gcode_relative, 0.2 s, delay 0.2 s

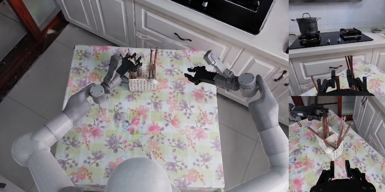R 561 -190 300, 46 74 -49, 85 -53 0, 24. L 656 49 266, 79 -61 -5, -61 -79 2, 25. Camera 39 1 1243, 40 0 -92, 2 -100 1

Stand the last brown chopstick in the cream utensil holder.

T1 G91 G1 X0.0 Y0.0 Z0.0 A0.0 B0.0 C0.0 S25.0
T2 G91 G1 X-10.4 Y8.2 Z24.7 A0.1 B0.1 C-0.1 S25.2
